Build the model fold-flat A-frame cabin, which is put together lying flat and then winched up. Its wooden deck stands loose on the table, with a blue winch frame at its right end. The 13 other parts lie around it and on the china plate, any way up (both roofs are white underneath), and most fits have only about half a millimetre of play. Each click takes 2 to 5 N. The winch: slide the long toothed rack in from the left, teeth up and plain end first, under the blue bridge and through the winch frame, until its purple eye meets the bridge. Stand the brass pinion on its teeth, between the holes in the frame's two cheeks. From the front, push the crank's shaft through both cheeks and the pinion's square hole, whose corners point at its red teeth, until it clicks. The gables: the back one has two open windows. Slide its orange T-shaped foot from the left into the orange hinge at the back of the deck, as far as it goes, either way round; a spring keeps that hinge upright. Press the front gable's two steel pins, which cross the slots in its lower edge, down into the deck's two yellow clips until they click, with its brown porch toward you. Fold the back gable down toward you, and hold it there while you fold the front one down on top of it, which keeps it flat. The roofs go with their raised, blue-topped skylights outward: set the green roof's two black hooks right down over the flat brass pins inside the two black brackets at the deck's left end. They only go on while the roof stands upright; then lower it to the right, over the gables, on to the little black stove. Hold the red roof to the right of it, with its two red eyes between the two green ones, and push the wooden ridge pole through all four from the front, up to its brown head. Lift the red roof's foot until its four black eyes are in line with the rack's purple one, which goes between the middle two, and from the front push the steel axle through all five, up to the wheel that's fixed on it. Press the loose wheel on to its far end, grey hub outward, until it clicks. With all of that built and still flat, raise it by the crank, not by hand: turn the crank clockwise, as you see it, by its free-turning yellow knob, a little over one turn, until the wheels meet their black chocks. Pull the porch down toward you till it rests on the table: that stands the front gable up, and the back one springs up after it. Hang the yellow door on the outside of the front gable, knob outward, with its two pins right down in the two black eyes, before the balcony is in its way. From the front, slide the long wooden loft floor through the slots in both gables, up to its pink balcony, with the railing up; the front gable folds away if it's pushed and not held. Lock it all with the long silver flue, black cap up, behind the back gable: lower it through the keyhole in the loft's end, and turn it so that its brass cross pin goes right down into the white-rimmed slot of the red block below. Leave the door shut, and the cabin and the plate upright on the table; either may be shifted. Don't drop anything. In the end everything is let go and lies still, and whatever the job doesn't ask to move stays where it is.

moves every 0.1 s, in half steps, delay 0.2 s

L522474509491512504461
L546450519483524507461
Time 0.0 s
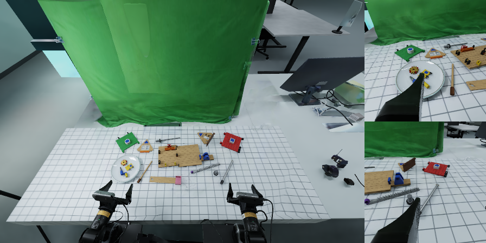C549 R570688314510531595599496491099 L423688316515527595598505483099

L568432533479534510476
L579428543478538511495
L579444547481534510500
L575458546482532509500
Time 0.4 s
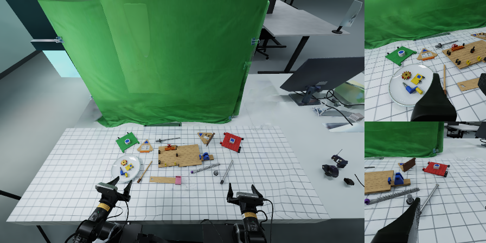C549 R570688314510531595599496491099 L430680319525537590595507470061

L568470542485528508500
L570478543485526508500
L576484544486526506500
L576488544486526506500
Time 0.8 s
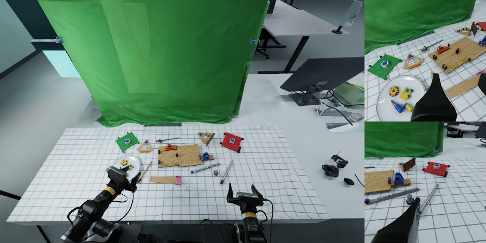C549 R570688314510531595599496491099 L441673327537547580588509454061

L579494543487526507500
L583498540487526507500
L584502539488524505500
L583510536488522505500
